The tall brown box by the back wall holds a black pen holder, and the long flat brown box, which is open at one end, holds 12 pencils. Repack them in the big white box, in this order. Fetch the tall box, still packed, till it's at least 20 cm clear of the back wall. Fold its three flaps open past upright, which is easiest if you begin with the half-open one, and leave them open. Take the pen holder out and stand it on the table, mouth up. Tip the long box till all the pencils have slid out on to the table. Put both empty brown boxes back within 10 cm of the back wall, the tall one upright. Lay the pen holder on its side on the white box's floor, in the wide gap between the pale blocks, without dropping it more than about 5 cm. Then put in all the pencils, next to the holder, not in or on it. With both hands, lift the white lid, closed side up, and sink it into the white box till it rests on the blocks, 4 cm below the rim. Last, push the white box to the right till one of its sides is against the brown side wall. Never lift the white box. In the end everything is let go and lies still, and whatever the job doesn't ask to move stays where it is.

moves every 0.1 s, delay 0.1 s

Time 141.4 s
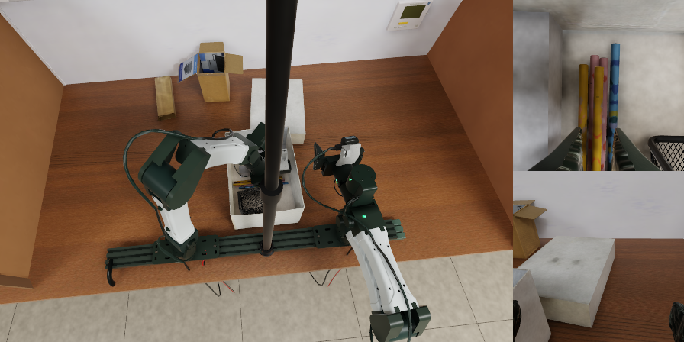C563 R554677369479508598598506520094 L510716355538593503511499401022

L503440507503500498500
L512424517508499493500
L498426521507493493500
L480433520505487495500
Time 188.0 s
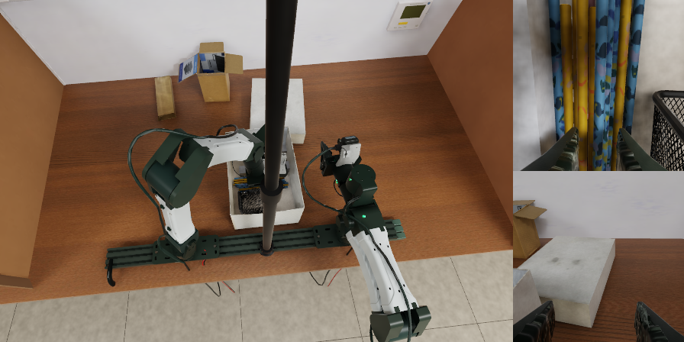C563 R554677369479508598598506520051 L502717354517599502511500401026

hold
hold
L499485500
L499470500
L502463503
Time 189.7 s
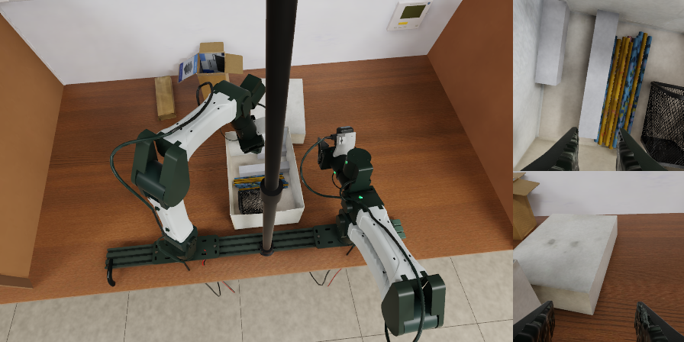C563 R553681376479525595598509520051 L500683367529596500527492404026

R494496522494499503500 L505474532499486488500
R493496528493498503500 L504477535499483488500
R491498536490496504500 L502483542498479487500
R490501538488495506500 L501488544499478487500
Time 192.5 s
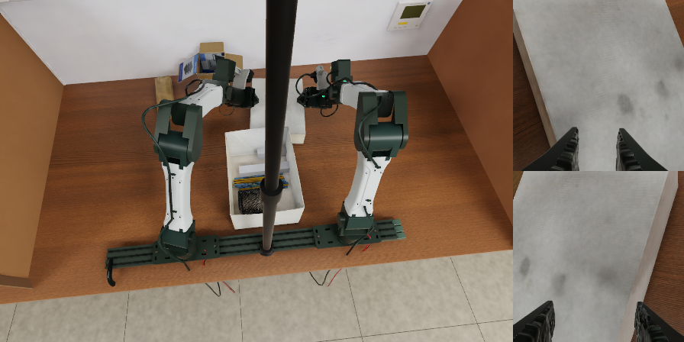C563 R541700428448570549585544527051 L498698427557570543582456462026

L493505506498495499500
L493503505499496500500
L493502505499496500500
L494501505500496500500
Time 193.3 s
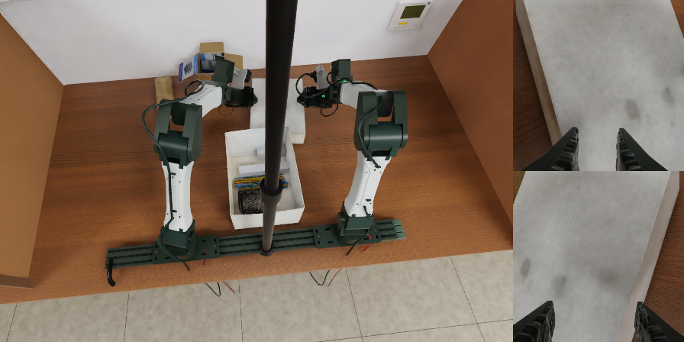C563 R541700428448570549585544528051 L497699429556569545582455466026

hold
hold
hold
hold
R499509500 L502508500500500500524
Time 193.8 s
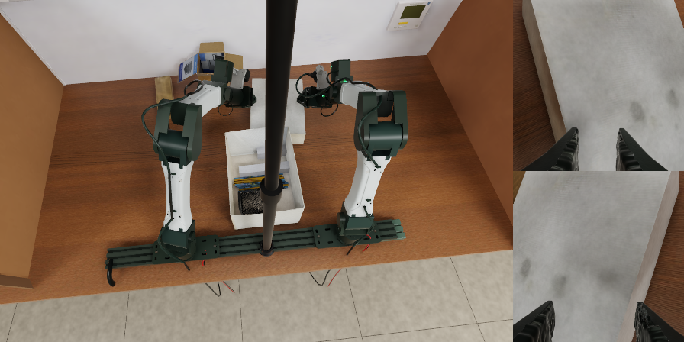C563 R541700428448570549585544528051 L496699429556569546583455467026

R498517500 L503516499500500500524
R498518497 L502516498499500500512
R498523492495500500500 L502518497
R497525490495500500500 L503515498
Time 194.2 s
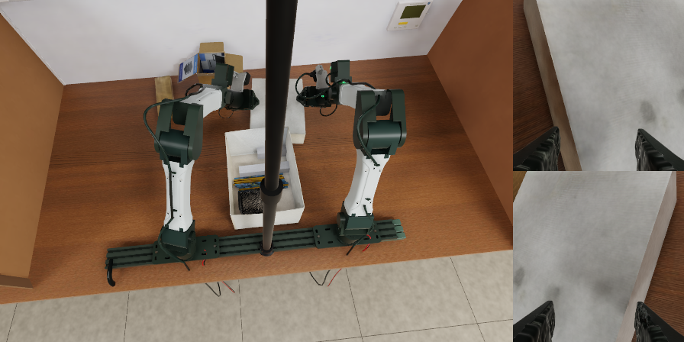C563 R541701431448568551585543530051 L496704429556569546583455467049

R497523489495500500500 L503510499
R497520487495500500500 L503506498
R497516487495500500500 L503502499
R496514488495500500500 L503499499
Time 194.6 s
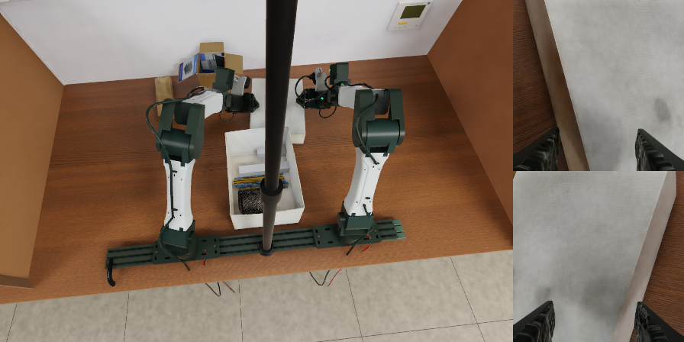C563 R541704431448568551585543530051 L496707429556569546583455468049

R495514488495500500500 L504499499
R492514489495500500500 L508499499
R491511491496500500500 L510499499
R488509493497501500500 L513499498
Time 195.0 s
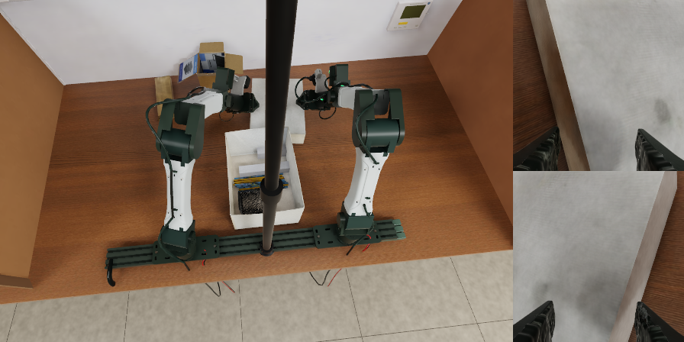C563 R540705431447568551585544529051 L496707429555569546583455468049

R489509493497501500500 L513498498
R490509492496501500500 L515497498
R491509492496501500500 L515497499
R490509493496502500500 L516497499
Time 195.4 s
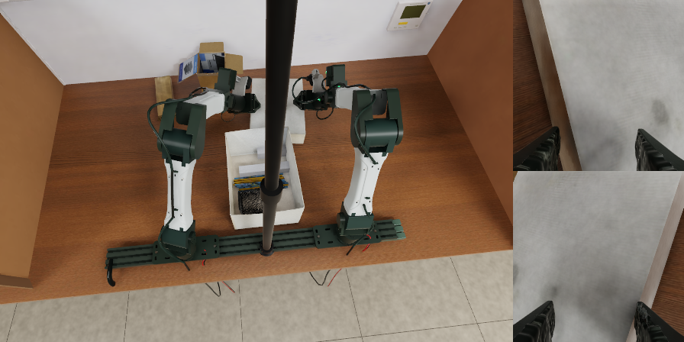C563 R538705431447568550585544530051 L497708429555570546584455469049

R490509493496501500500 L515495500
R492509492496501500500 L512494501
R492509492496500500500 L513493501
R492509492496500500500 L513493500
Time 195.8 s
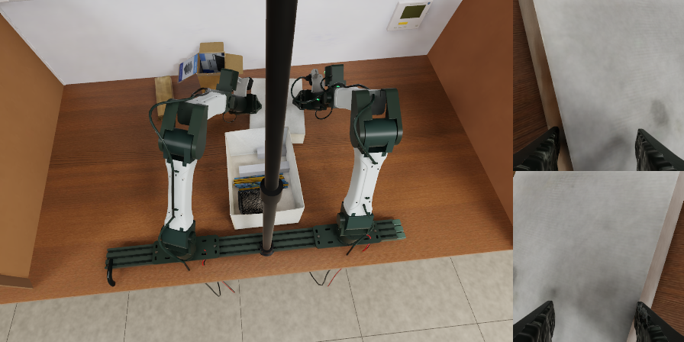C563 R537705431448568551585544529051 L498709429554571546584455470049

R492509492497500500500 L513492500502503499500
R492509492497500500500 L513492500502503499500
R492508492497499501500 L512492500502503499500
R493505493497499501500 L511492501501503498500
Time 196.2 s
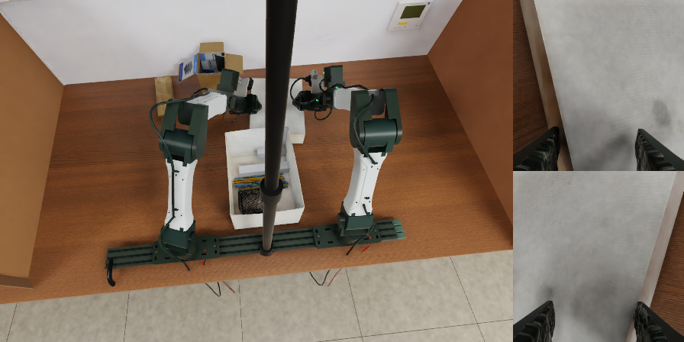C563 R537706431449569551586543528051 L498709429553571546585456470049

R493503494498498502500 L511492500501503498500
R492502494498498502500 L510492499501503498500
R492501495498497502500 L509492498501503498500
R492500495499497502500 L509493498501503498500
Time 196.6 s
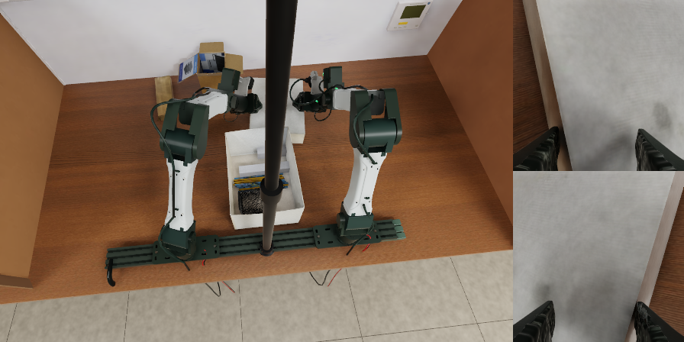C563 R538707430450570551587542526051 L499709430552571547585457470050

R492500496499497502500 L509493498501503498500
R494489496499497502500 L510482498501503498500
R496478497499497502500 L511471499501503498500
R497456499500497502500 L512453499501503497500
R497431506505497503500 L512437499502502497500
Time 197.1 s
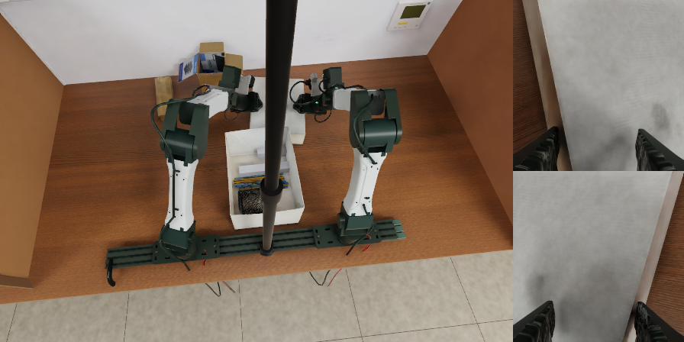C563 R538709427452574546587543522051 L499707430552573545585457471050

R496430514510497503500 L511444500504502496500
R497413520515497504500 L510433499506502496500
R497425518515497504500 L510446496504502496500
R498414517515497504500 L511435495505502495500
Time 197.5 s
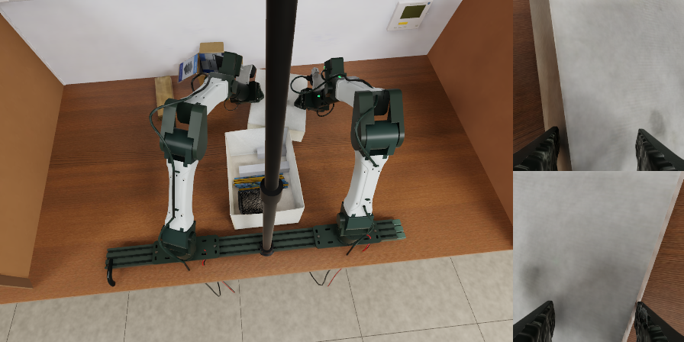C563 R539701425452578541588544519051 L500696431551574544586457472050

R497426516514496504500 L510447494504502495500
R498414515515496504500 L511435493504503496500
R497425513515496504500 L510446492504503496500
R498413513516496504500 L511436494505503495500
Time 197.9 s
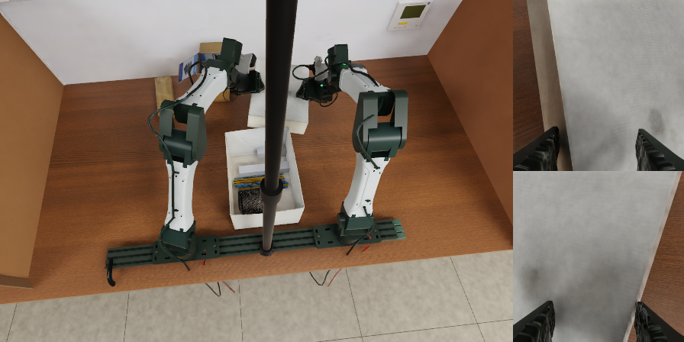C563 R539690426453578541588544518051 L501684432551573545586457472050

R497425510515496504500 L510452492503503496500
R496415505515496504500 L508443487503503496500
R495429502514496504500 L508461486502503496500
R494417498515496503500 L506452482502502496500
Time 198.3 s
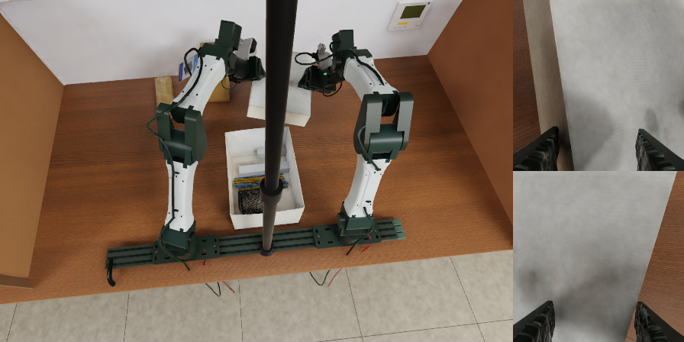C563 R540679427452577542588544518051 L501671431552572546586457470050

R494427499514496503500 L506461484501502497500
R494433503516496503500 L506465487502502496500
R494445504516496503500 L507477491502502496500
R493454502513495504500 L506486489500503497500
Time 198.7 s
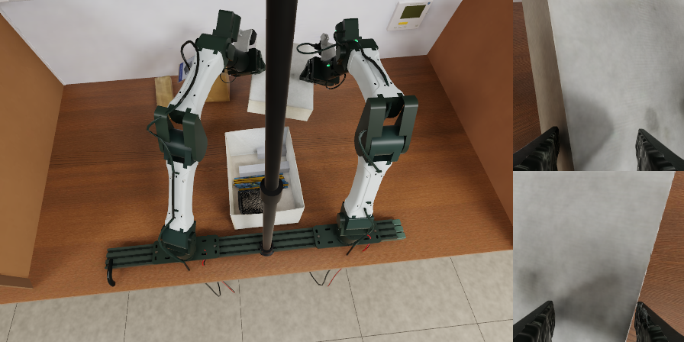C563 R540671426453577543588544519051 L501663430552571547585457470050

R493455502513495504500 L507487489500503497500
R493455502513495504500 L507487490501503497500
R493459501512495504500 L506487491501503497500
R493463501510495503500 L506487490501502497500
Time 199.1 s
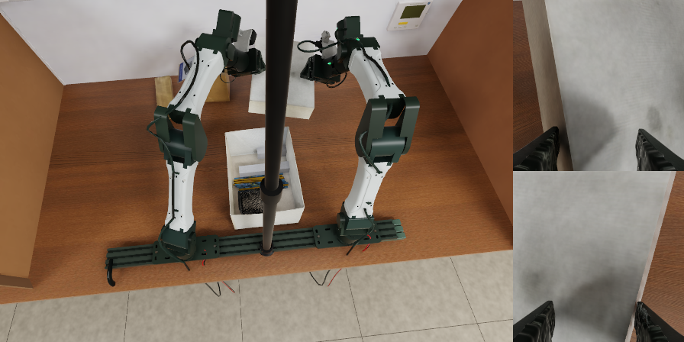C563 R540669426453576545588543520051 L501663430552572547585457470050

R492466501510495503500 L506487490501502497500
R492468501509495503500 L506487490501503497500
R492470501509495503500 L507489491501503497500
R492471501509495503500 L506489491501503497500
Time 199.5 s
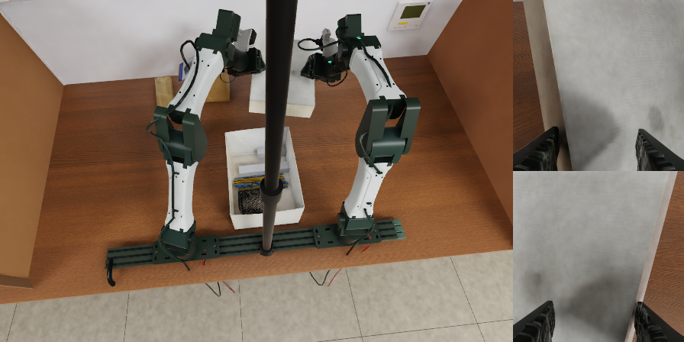C563 R540667426453575546588543520051 L501663430552572547585457470050

R492471501509495503500 L506489491500503497500
R489465488506494504500 L503488476498502497500
R485460476504494504500 L499486462496501497500
R485459479506494504500 L499486464497501497500
R483457478507494504500 L497484463498501497500
R480464471504494504500 L496490459497500498500
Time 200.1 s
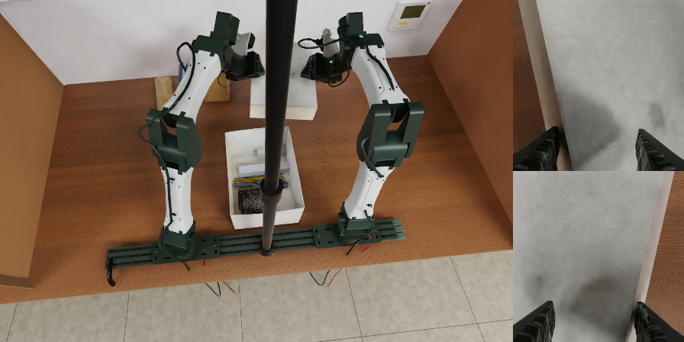C563 R539663421452576543588544520051 L500660422552573545585456472050

R482472476503494504500 L498497466496501498500
R482478472504494504500 L498498466497500498500
R481487465501494505500 L498501460497501498500
R479492457500494505500 L495504452496500499500
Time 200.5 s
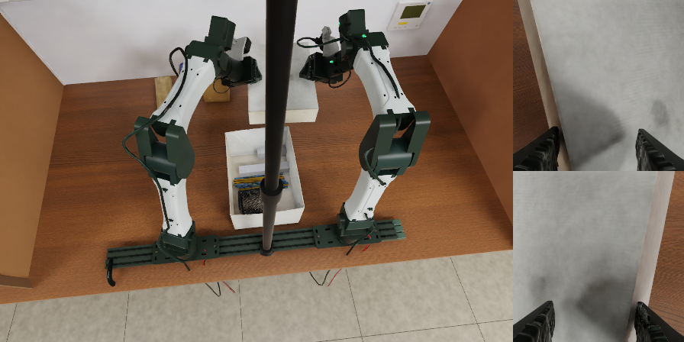C563 R537658413451576542587544523051 L498659412551574544586456475050

R478491456502494506500 L494500451
R478492456502495506500 L495498452500501498500
R478494457502495506500 L495500452500501498500
R478497457501495506500 L495502452499500498500
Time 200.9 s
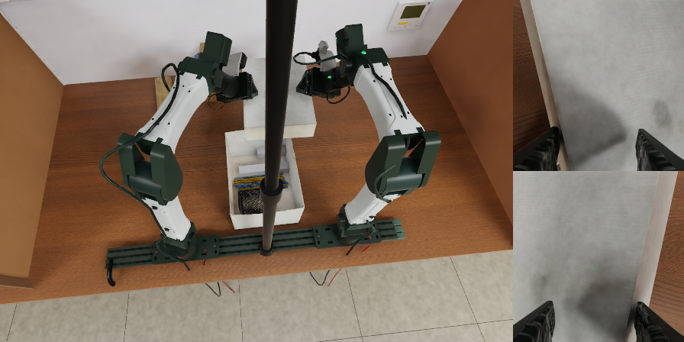C563 R533659400449576540586545525051 L494659398548576544588457478050

R478499458501495507500 L495503452
R478499458501495507500 L495504453499501498500
R479498458501495507500 L496504453499501498500
R479498457501495507500 L496505453
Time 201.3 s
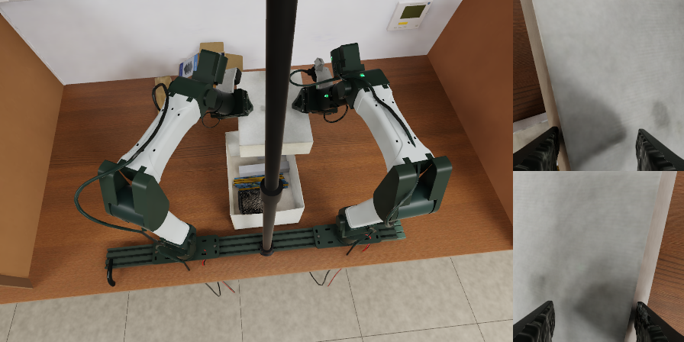C563 R530661386447576539585545527051 L491660384545577545589459481050

R478498458501495507500 L496506453498501498500
R478498458500495508500 L496508452497501498500
R478499458500495508500 L496509452496500497500
R482497471500495508500 L499508467496501496500
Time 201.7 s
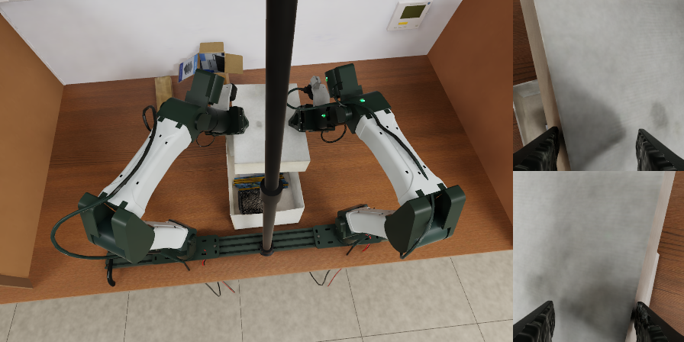C563 R527663372447575539584545528051 L488659370543577547590461482050

R482496474500495508500 L500509470496501496500
R482497475499495508500 L500511471496501497500
R482498472499495508500 L499513469495501497500
R484493480500495508500 L502509478496502497500
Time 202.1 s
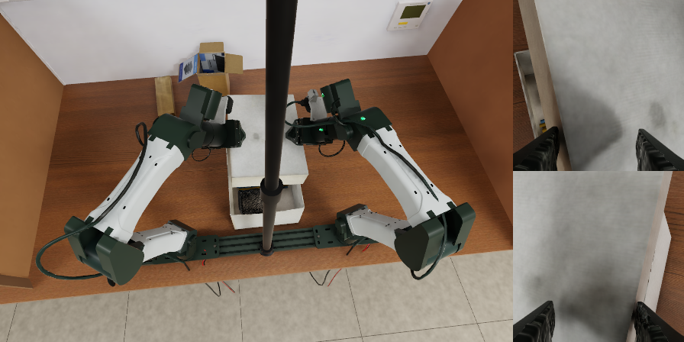C563 R524665364446575538584546529051 L486660361541577548591462483050

R485493483500496508500 L503510482496502497500
R485495484499495507500 L503512482495502497500
R485495483499495508500 L502512481495502497500
R485493485500495508500 L503511483495502496500
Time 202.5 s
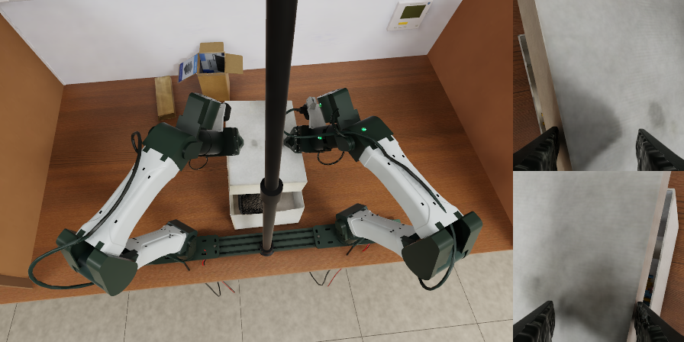C563 R523665359445575537583547529051 L485659356541577548591462484050

R486493486500495507500 L504511485496502496500
R486493487500495507500 L504511486495502497500
R486493487500495507500 L504511486495502497500
R487493487500495508500 L505511486495502497500
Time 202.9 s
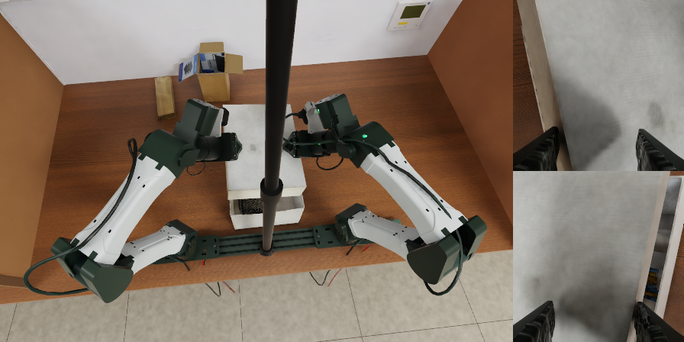C563 R522666356445575537583547529051 L484659352540577549591462484050

R488492490500495508500 L505511489495502497500
R488492493500495507500 L506511492495502496500
R488492495500494507500 L506512495495502497500
R488492495500494507500 L506512495495502497500
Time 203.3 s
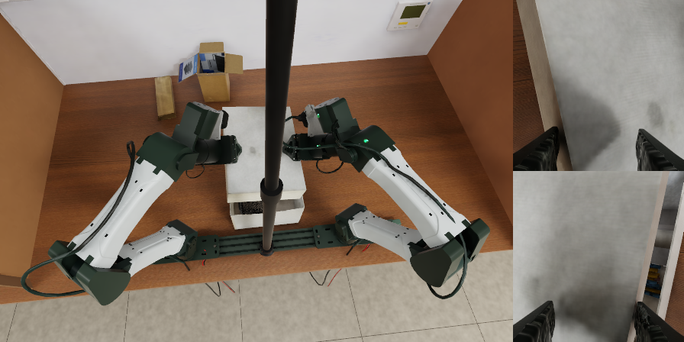C563 R522666354445574538583547529051 L484659350540577549591462484050

R488492495500494507500 L506512495495502497500
R488492495500494507500 L506512495495502497500
R488492495500494507500 L506512495495502497500
R488491495500494507500 L506512495495502497500
R489496492499494507500 L506517491495502497500
R489501488499494507500 L506523488494502497500
R489504486499494507500 L506526487494502497500
R489502488499494508500 L506524490495501496500
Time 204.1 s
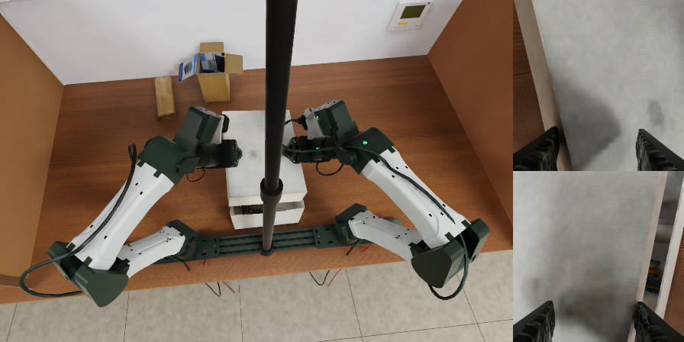C563 R522669353445575536583547529051 L484662348540579547591462485050

R489498492500495508500 L506520493496501496500
R488497494501495508500 L505518495497501497500
R488496495501495508500 L505518497497501497500
R489495496501495508500 L505517498497501497500
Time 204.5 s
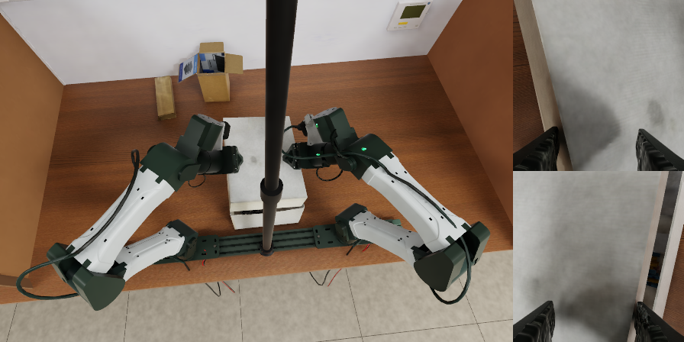C563 R523672351445576535583547529051 L484666346541579546591461485050

R489495497501495508500 L505517498497501497500
R488496497501495508500 L505517498497501497500
R488496497501495508500 L505517498497501497500
R488493497501495508500 L505515498497501497500
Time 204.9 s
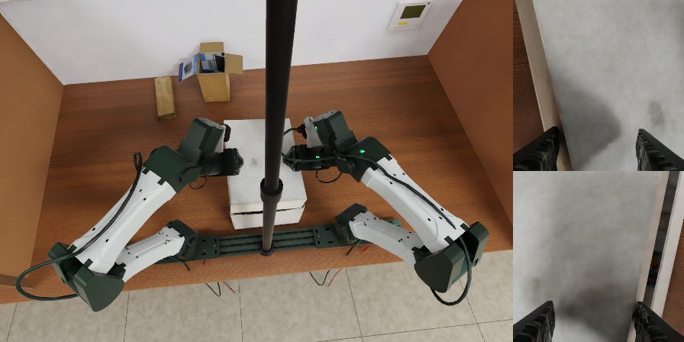C563 R523675351445576535583547528051 L484669346541579546591461486050

R488490497501495508500 L505512498497502497500
R488488497502495508500 L505509498498502497500
R488488497502495508500 L505509498498502497500
R488488497502495508500 L505509498498502497500
R488488497501495508500 L505509498498502497500
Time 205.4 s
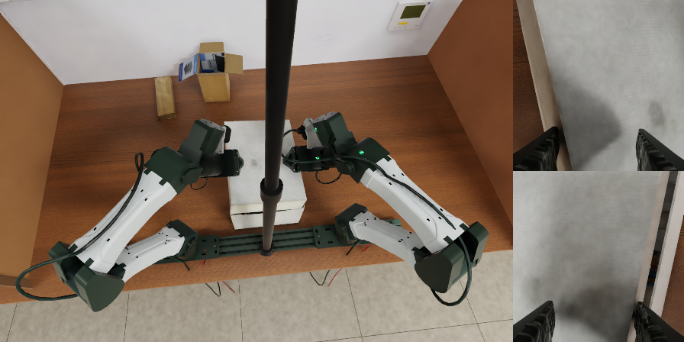C563 R523675351445576535584547528051 L485670346541579546591461486050

R488488497501495508500 L505509498498502497500
R488488497501495508500 L505509498498502497500
R489489499502495508500 L506510499498502497500
R490489500502495508500 L507511500498502497500
R491490501502495509500 L507513501498502496500
R492490501502495509500 L508514502498502496500
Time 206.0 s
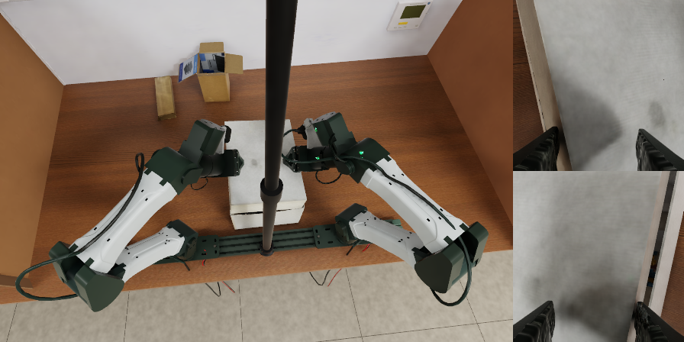C563 R523676351446576535584547528051 L485670347541579546591461486050

R490492500502494508500 L506517500497503496500
R488493498502494508500 L504520499497503495500
R487494498502494508500 L503522498497503495500
R487494498502494508500 L503521497497503494500
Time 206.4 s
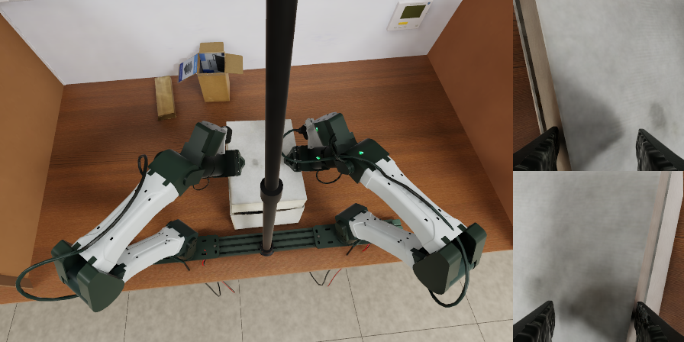C563 R524677352446576536584547527051 L485673348541578547591460486050

R486495497502494508500 L503520496497503493500
R486495496502494508500 L502520496497504493500
R486495496501494508500 L503519495497504494500
R487493497501495508500 L504513495498504494500
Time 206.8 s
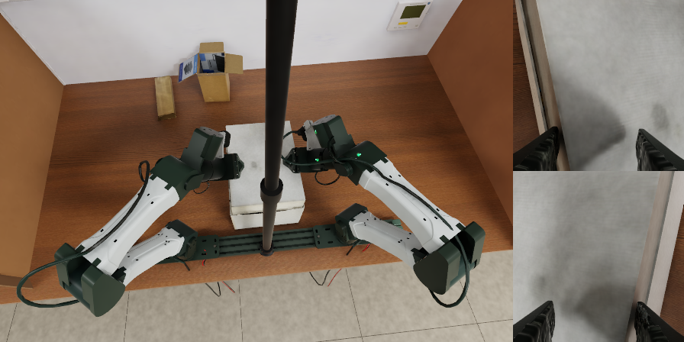C563 R523679352445576536584547528051 L484678348543577547590458487050

R488493497501495508500 L504512495498504494500
R487493497501495508500 L504512496498504494500
R487494496501495508500 L504513496498504494500
R487495496501495508500 L503513496498504494500
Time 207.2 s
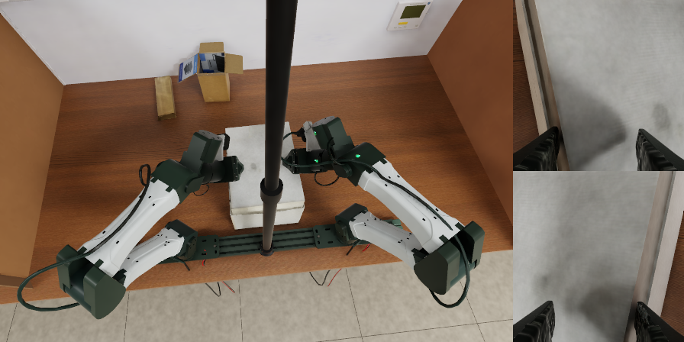C563 R523680352445575536583547529051 L484681348544576547589457487050

R488493497501495508500 L504510495499505494500
R488492497501495507500 L505507495499505494500
R488491497501496507500 L505505496499505495500
R489491497500496507500 L505505496499505495500
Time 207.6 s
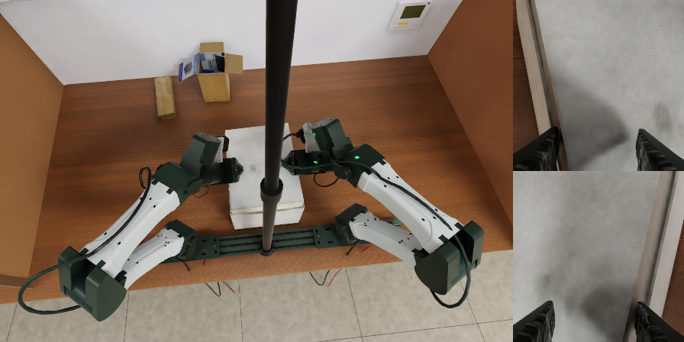C563 R523681351445575536583547529051 L484683348545576547589456487050

R489491498500496508500 L505505496499505495500
R489490498500495508500 L505505496499504495500
R489491497500495508500 L505504496499504495500
R489490498500495508500 L505504496499504495500
R489491497500496508500 L505504496499504495500
R488492498500497503500 L506504497498502499500
R488493498501499499500 L506504497498500503500
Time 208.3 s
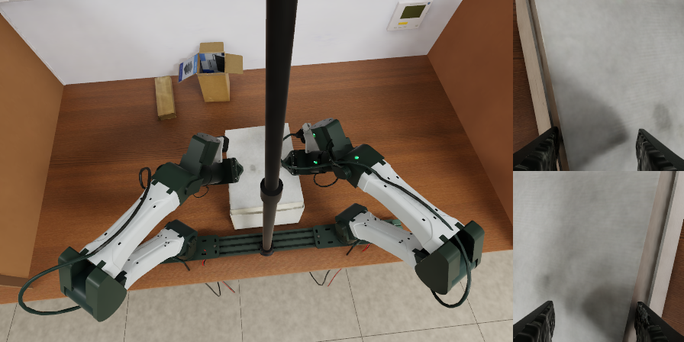C563 R522681351445575536583547529051 L484683348545576547589456487050

R488492499501501495500 L506503498498498506500
R488489502502503494500 L506498501499496507500
R487485506503505495500 L506496503499494507500
R488483507504506495500 L505496505500493507500
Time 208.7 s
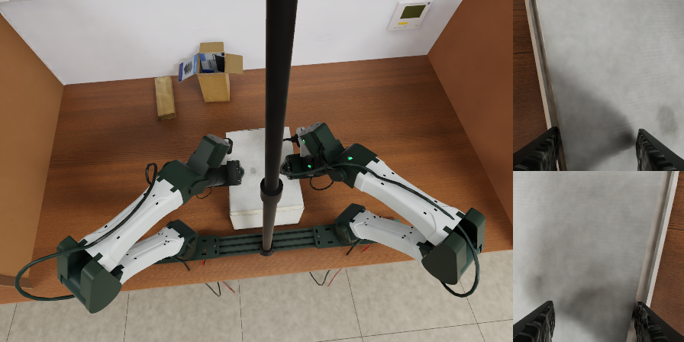C563 R522684349456582537589535528051 L484684346536581546593465489050

R488483508504506495500 L505496506500492507500
R487481510504506495500 L504497507501491507500
R487483510505506495500 L503498507501491508500
R487484511505507494500 L503498508501491507500
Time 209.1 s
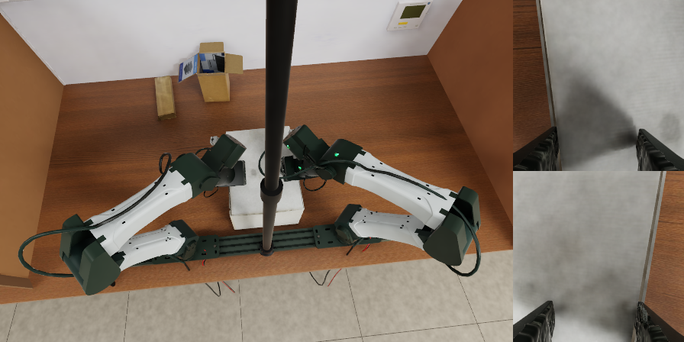C563 R522686349471588538595521524052 L485685346522586546597478495051

R488483512506505499500 L503496509502493504500
R488482513506504503500 L503495509503495500500
R489481512506503506500 L503495508503496498500
R488481512505502506500 L503495508502497497500
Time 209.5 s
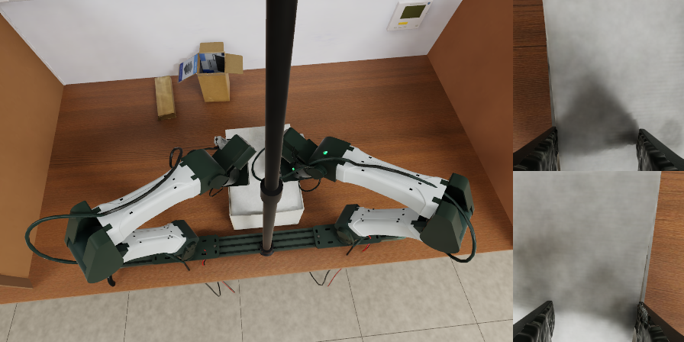C563 R522686349480590539597512521052 L485686346514588546599485500051

R488481512505502506500 L503495508502497497500
R488481512505501506500 L503495508502498497500
R488481512505501506500 L503495508502498497500
R488481511505501506500 L503495507502498498500
R488481514505501506500 L503495509502498498500
R488481516505501507500 L503495511502498497500
R488481519505501507500 L502495513502498497500
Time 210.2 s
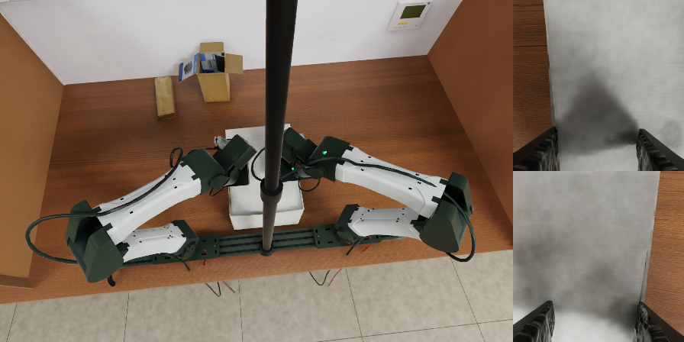C563 R522686349481590539597512520052 L485686346513588546599485500051

R488481521506501507500 L502495514502498497500
R491483519506501505500 L501495512502498498500
R494484515506501504500 L499496510502498499500
R496486513506501503500 L499496508502497500500
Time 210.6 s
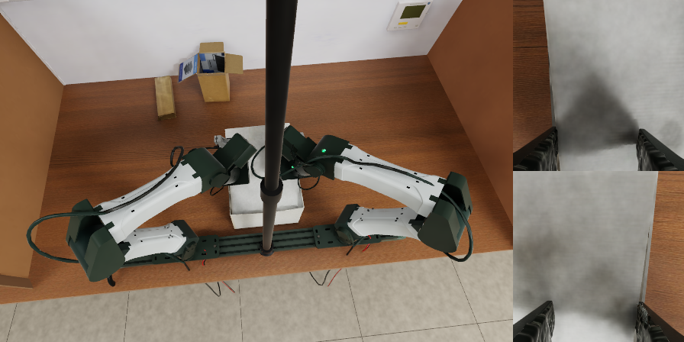C563 R522686350481590539597513519052 L485686347513588546599485501051

R497488512506502503500 L498496508502497500500
R499490511506502502500 L497497507503497501500
R500492509506503501500 L497497506503496502500
R501493509506503500500 L496497506503496502500
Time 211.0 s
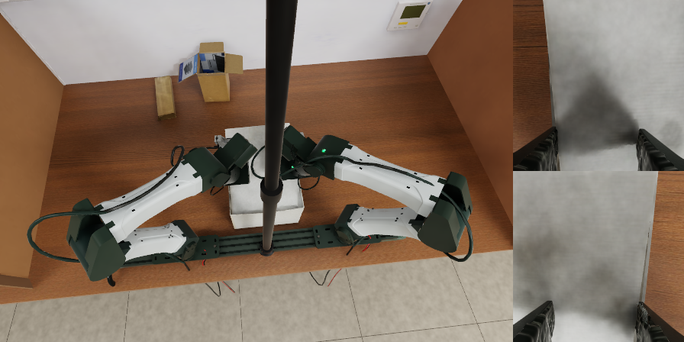C563 R522686350481590539597512519052 L485686347512588545599486501051

R502495508506503500500 L496498506503496502500
R503495508506503500500 L495498507503496502500
R504496508505503500500 L495498507503496502500
R505496509505503500500 L494497507503496502500
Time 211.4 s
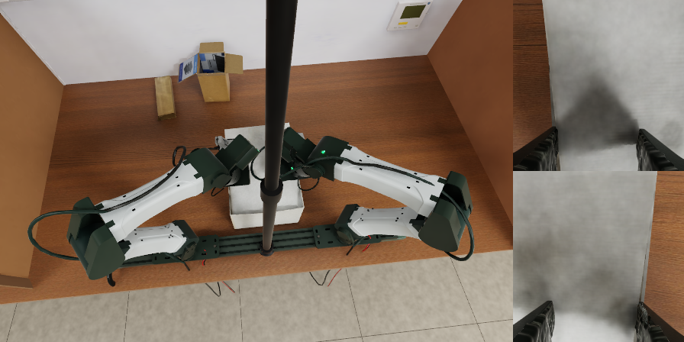C563 R522686350482590540597511519052 L485686346511588545599487502051

R506496509505503500500 L494497508503497502500
R506496509505503500500 L494497508503497501500
R506496509505503500500 L493498508503496501500
R505496509505504500500 L493498508503496502500
